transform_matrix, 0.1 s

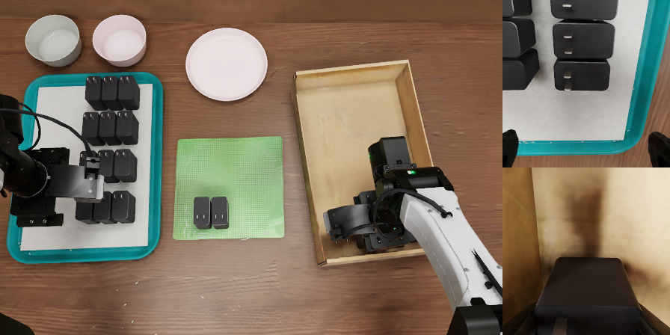R 268 -231 63, -9 -2 -100, 98 15 -9, 56. L 307 337 147, -2 1 -100, -100 -5 2, 83. Camera 149 2 877, 28 0 -96, 1 -100 1
right matrix: -0.152 0.985 -0.085 0.268 0.988 0.151 -0.019 -0.231 -0.006 -0.087 -0.996 0.063; gripper: 0.056
left matrix: 0.046 -0.999 -0.024 0.307 -0.999 -0.046 0.005 0.337 -0.006 0.024 -1.000 0.147; gripper: 0.083

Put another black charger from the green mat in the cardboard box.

right matrix: -0.133 0.987 -0.086 0.267 0.991 0.132 -0.016 -0.231 -0.005 -0.087 -0.996 0.061; gripper: 0.041
left matrix: 0.047 -0.999 -0.025 0.307 -0.999 -0.047 0.005 0.337 -0.006 0.025 -1.000 0.147
